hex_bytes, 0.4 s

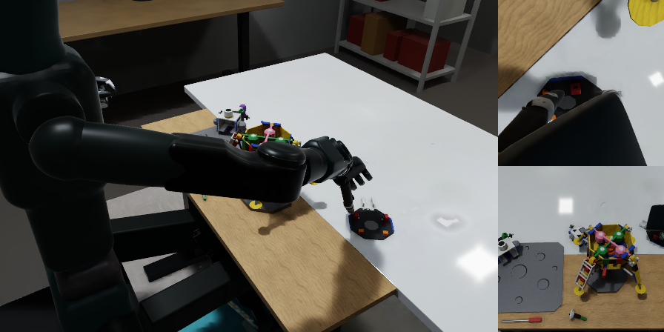R 263 701 803, 24 97 1, 17 -6 98, 39, tips -28 50 215, -21 104 208, -28 67 143, -46 80 131, -69 90 130. L -378 488 1030, 93 -12 -35, 35 -7 94, 16, tips 8 76 217, 2 113 213, 16 74 153, 34 84 140, 58 94 142. Camera 747, 0 58 81, 100 1 0

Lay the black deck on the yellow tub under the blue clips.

80B79287E8587E8779A44800800800800800800800800800800800800800800800800800800800800800C55800800800800800800800800800800800800800800800
